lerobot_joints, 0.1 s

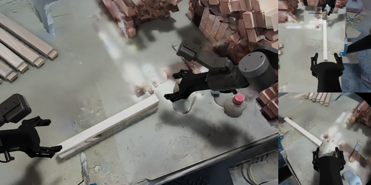R joints 12 75 -22 -121 68 44 6, 425 -211 105, 55 46 -70, 64 -77 0, 71. L joints -63 64 62 -96 -39 24 -71, 416 154 160, 3 -72 -69, -100 -4 0, 71. Camera 125 59 766, 43 -22 -87, -46 -89 0
{"right_j1.pos": 12.5, "right_j2.pos": 75.1, "right_j3.pos": -22.2, "right_j4.pos": -121.1, "right_j5.pos": 68.1, "right_j6.pos": 43.8, "right_j7.pos": 6.0, "right_grip.pos": 99, "left_j1.pos": -63.3, "left_j2.pos": 64.0, "left_j3.pos": 61.6, "left_j4.pos": -95.7, "left_j5.pos": -39.0, "left_j6.pos": 24.4, "left_j7.pos": -70.7, "left_grip.pos": 99}

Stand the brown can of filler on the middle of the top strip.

{"right_j1.pos": 8.2, "right_j2.pos": 78.1, "right_j3.pos": -18.9, "right_j4.pos": -121.6, "right_j5.pos": 71.2, "right_j6.pos": 41.3, "right_j7.pos": 3.4, "right_grip.pos": 100, "left_j1.pos": -63.3, "left_j2.pos": 64.0, "left_j3.pos": 61.6, "left_j4.pos": -95.7, "left_j5.pos": -39.0, "left_j6.pos": 24.4, "left_j7.pos": -70.7, "left_grip.pos": 100}
